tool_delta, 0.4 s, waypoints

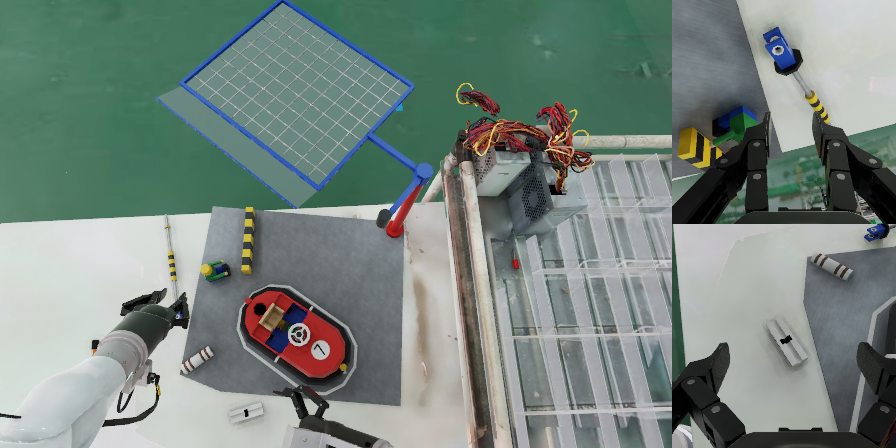R -100 834 -82, -80 56 20, 24 -1 97, 98. L -302 847 149, -4 86 51, -97 -16 18, 34. Camera 918, 4 94 34, 100 -4 0

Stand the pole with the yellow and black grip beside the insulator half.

R500500500500500500501 L478526540484494477501
